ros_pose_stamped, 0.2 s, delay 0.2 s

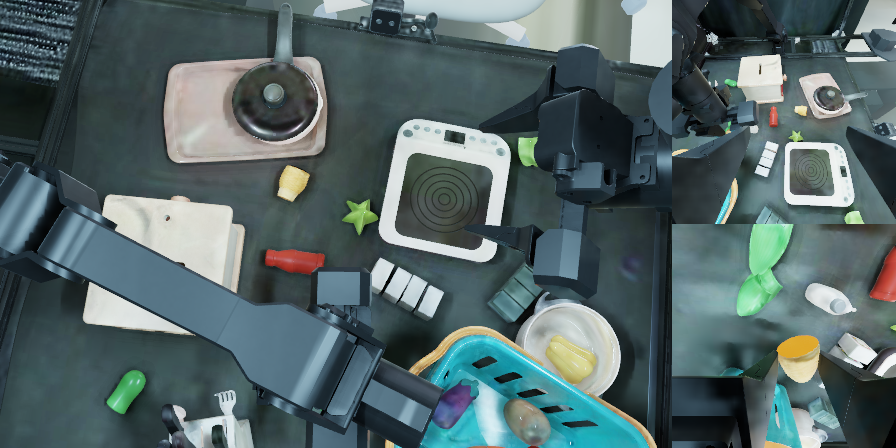R 141 10 85, -7 16 -98, -99 -10 5, 31. L -17 101 299, -4 -77 -63, -100 6 0, 86. Camera 147 -3 768, -23 -3 -97, -13 99 0
right_pose: {position: {x: 0.1408, y: 0.0104, z: 0.0854}, orientation: {x: -0.739, y: 0.668, z: 0.078, w: 0.037}}
right_gripper: {position: 0.0310}
left_pose: {position: {x: -0.0172, y: 0.1010, z: 0.2992}, orientation: {x: 0.620, y: -0.658, z: 0.295, w: 0.309}}
left_gripper: {position: 0.0860}

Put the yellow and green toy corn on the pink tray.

right_pose: {position: {x: 0.0657, y: -0.0083, z: 0.0900}, orientation: {x: -0.845, y: 0.530, z: 0.065, w: 0.024}}
right_gripper: {position: 0.0254}
left_pose: {position: {x: -0.0171, y: 0.1009, z: 0.2992}, orientation: {x: 0.620, y: -0.658, z: 0.295, w: 0.309}}
